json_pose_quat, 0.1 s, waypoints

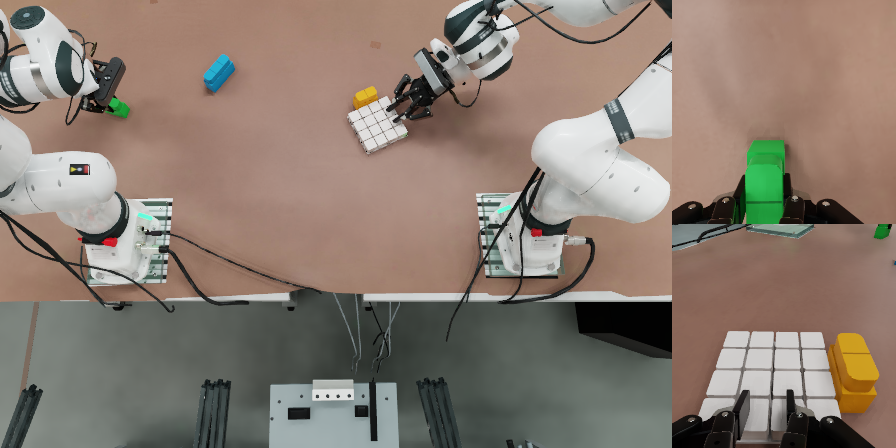R 300 -196 39, -35 75 -56, 91 42 0, 35. L 348 591 42, 0 0 -100, -95 31 0, 31. Camera -289 -20 1163, 24 -1 -97, -2 -100 0
{"right": {"position": [0.300, -0.196, 0.039], "rotation": [0.394, -0.474, -0.746, -0.252], "gripper": 0.035}, "left": {"position": [0.348, 0.591, 0.042], "rotation": [0.001, -0.588, 0.809, 0.002], "gripper": 0.031}}

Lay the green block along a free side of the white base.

{"right": {"position": [0.301, -0.197, 0.035], "rotation": [0.390, -0.479, -0.746, -0.248]}, "left": {"position": [0.347, 0.592, 0.056], "rotation": [0.002, -0.591, 0.807, 0.001], "gripper": 0.000}}
